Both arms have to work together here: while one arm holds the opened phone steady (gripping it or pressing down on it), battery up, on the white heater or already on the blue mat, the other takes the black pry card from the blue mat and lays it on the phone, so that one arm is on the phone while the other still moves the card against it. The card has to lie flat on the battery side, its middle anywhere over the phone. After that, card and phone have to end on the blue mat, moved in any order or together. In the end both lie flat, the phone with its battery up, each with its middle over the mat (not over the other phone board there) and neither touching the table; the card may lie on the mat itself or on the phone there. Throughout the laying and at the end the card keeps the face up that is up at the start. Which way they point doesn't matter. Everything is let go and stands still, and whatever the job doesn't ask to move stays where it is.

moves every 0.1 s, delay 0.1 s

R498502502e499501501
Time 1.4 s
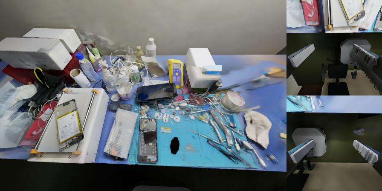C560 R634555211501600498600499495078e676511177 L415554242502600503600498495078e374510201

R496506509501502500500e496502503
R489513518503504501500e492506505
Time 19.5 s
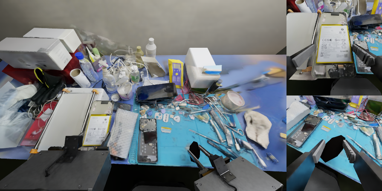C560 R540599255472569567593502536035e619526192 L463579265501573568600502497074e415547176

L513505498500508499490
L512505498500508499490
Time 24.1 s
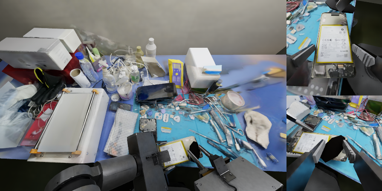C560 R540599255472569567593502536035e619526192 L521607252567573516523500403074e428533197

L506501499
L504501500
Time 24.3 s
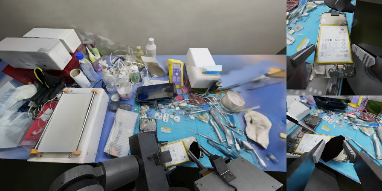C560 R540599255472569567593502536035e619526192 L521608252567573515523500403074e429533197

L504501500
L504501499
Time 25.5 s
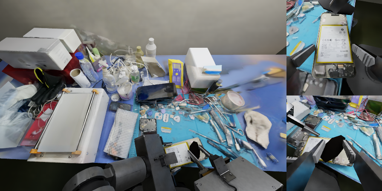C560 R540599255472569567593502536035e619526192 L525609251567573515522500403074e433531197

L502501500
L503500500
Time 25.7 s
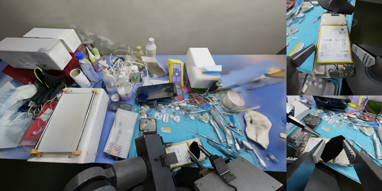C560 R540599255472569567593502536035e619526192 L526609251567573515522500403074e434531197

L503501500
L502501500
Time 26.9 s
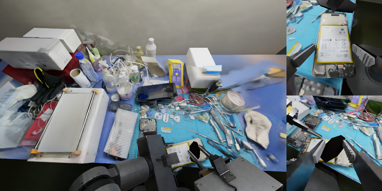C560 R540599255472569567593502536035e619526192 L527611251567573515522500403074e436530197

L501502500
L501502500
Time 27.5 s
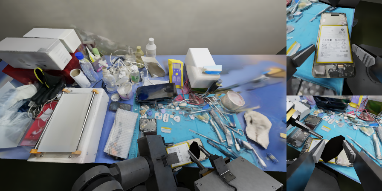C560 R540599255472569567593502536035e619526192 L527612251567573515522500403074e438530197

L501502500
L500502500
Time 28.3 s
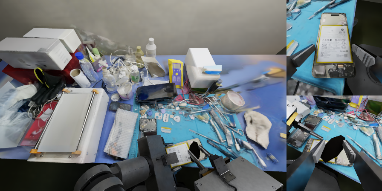C560 R540599255472569567593502536035e619526192 L527614251567573515522500403074e439528198

L500502500
hold
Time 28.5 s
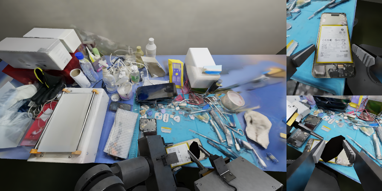C560 R540599255472569567593502536035e619526192 L527614251567573515522500403074e440528198

L501501499
L500502500
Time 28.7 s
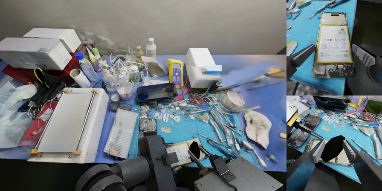C560 R540599255472569567593502536035e619526192 L527614252567573516522500403074e440528198

L500502500e502494505
L500502500
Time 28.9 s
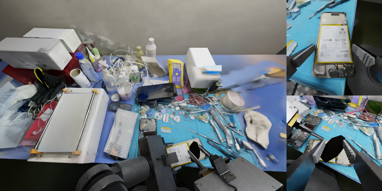C560 R540599255472569567593502536035e619526192 L528614251567572515522500403074e441527198

L499502500
L500500500
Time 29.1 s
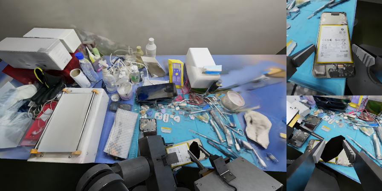C560 R540599255472569567593502536035e619526192 L528614252567572515522500403074e441526199

hold
hold
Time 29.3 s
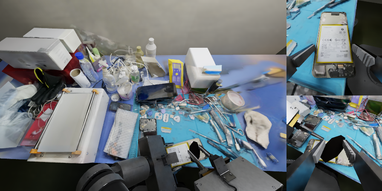C560 R540599255472569567593502536035e620526193 L528614252567572515523500403074e441526199

hold
R497505499499495499500
R494509499499490499500
R497506500499494500500
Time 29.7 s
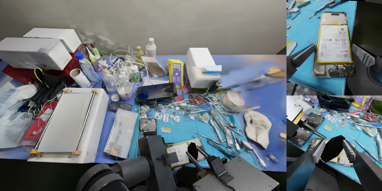C560 R538600254469569565591502542035e620525193 L528614252567572515523500403074e441526199

R497506499499494499500
R495507499499491499500
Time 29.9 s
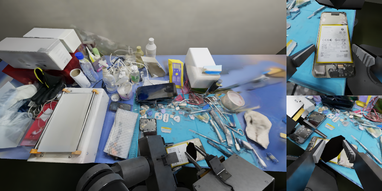C560 R537601255467569564589502545035e621525193 L528614252567572515523500403074e441526199

R495507499499492499500
R496507499499493499500
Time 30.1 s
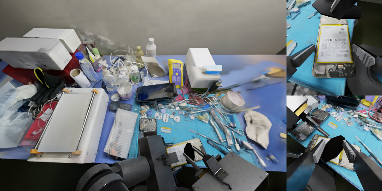C560 R536603254462570560585501552035e621524194 L528614252567572515523500403074e441526199

R497504499499495500500
R498504499500496500500
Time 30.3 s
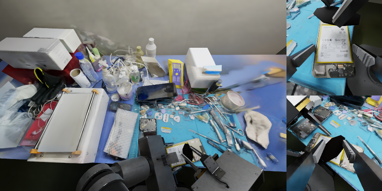C560 R535604254459571558583501556035e621524195 L528614252567572515523500403074e441526199

R497506499500495499500
R497505500499494499500
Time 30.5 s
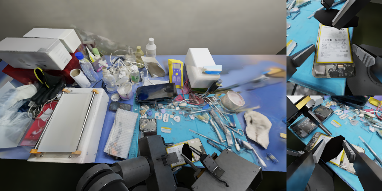C560 R535605254458571556581501559035e621523195 L528614252567572515523500403074e441526199

R498504500499495500500
R499503500500497500500
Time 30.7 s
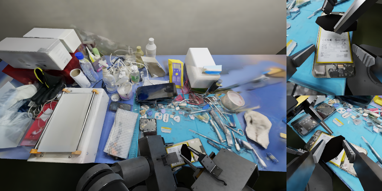C560 R534606254456572554578501562035e621523195 L528614252567572515523500403074e441526199

R499503499500497499500
R499504499
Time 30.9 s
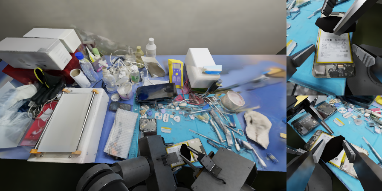C560 R534607254455572553577501564035e621523195 L528614252567572515523500403074e441526199

R499504500500499500500
R499503500499498500500
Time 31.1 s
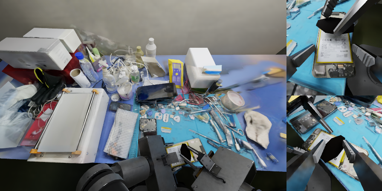C560 R534608254455572552576501565035e621523196 L528614252567572515523500403074e441526199

R499502500
R500502500e501504496
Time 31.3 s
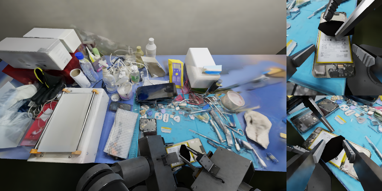C560 R534608254454572551575501566035e621523195 L528614252567572515523500403074e441526199

R500503500e501505495
R500503500
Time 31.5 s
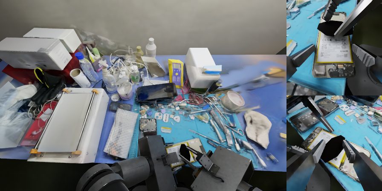C560 R534609254454572551575501567035e621523195 L528614252567572515523500403074e441526199

R500502499
R500502499
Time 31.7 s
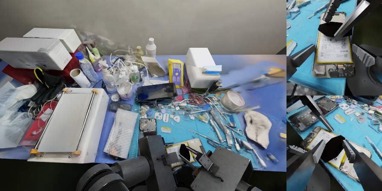C560 R534610254454573551575501566035e621524194 L528614252567572515523500403074e441526199

R500502500
R499502500
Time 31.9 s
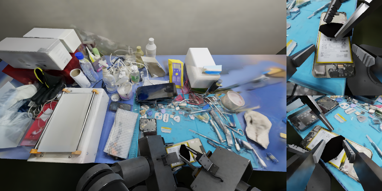C560 R534610254454573551575501566035e620524194 L528614252567572515523500403074e441526199

R499502500
R500502500
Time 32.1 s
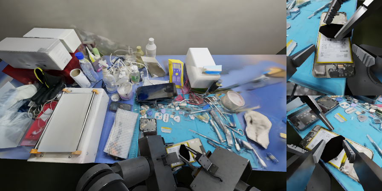C560 R534610254454573551575501566035e620525194 L528614252567572515523500403074e441526199

R500502500
R500502500
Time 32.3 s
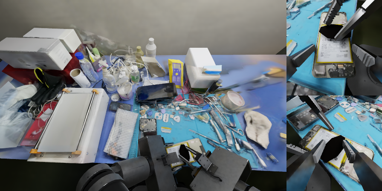C560 R534611254454573551575501566035e620525194 L528614252567572515523500403074e441526199

R500502500
hold
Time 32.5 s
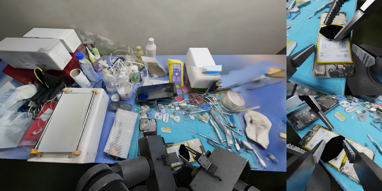C560 R534611254454573551575501566035e620525193 L528614252567572515523500403074e441526199

hold
hold
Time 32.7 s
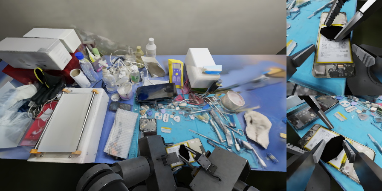C560 R534612254454573551575501566035e620525193 L528614252567572515523500403074e441526199

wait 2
R500502500
R501502501
R500502500
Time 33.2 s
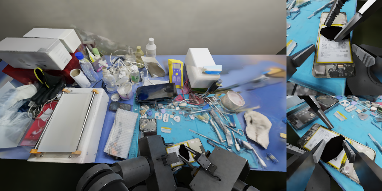C560 R534612254454573551575501566035e619525193 L528614252567572515523500403074e441526199

hold
R500502500
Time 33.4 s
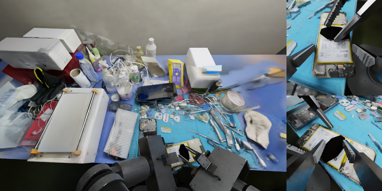C560 R534612254454573551575501566035e619526193 L528614252567572515523500403074e441526199

hold
R500501500
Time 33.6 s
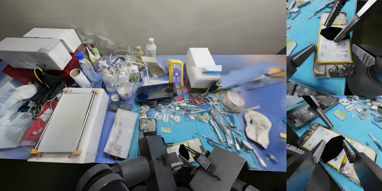C560 R534613254454573551575501566035e619526192 L528614252567572515523500403074e441526199

R500501500
R500502500
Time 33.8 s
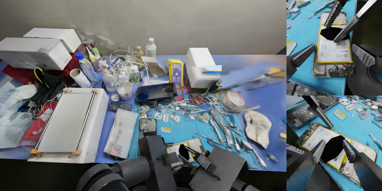C560 R534613254454573551575501566035e619526192 L528614252567572515523500403074e441526199

hold
R500501500
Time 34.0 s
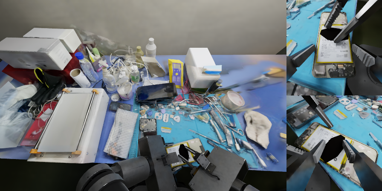C560 R534613254454573551575501566035e619526192 L528614252567572515523500403074e441526199

R500500500
hold
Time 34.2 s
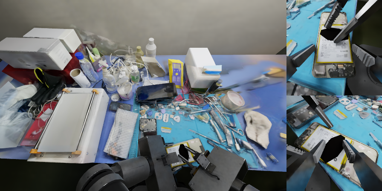C560 R534613254454573551575501566035e619526192 L528614252567572515523500403074e441526199

hold
hold
R500500500500500500515
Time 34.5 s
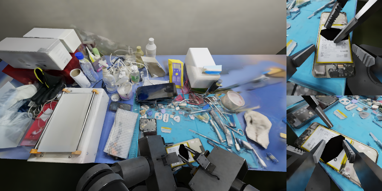C560 R534613254454573551575501566035e619526192 L528614252567572515523500403074e441526199

R500500500500500500515
R500498500 L501500500500500500514
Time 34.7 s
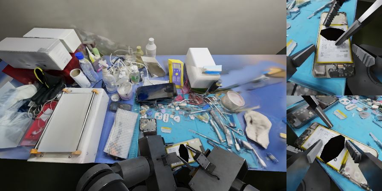C560 R534613254454573551575501566048e619526192 L528614252567572515523500403074e441526199

R500496500 L500500500500500500505
R501493500
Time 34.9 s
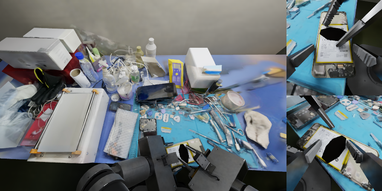C560 R533612254453572551575502566050e619526192 L528615251567572515523500403078e441526199

R503491498
R504489497 L500497500
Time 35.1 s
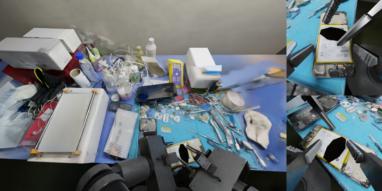C560 R533611253453572551575502566050e620525193 L528615252567572516523500403079e441526199

R505489496 L500494500
R505490497 L499495499
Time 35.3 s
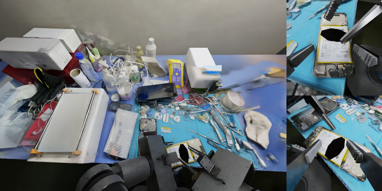C560 R534608252453572551575502567050e622524195 L528614252567572516523500403079e440527199

R507485494 L496489498
R511479490 L492483498
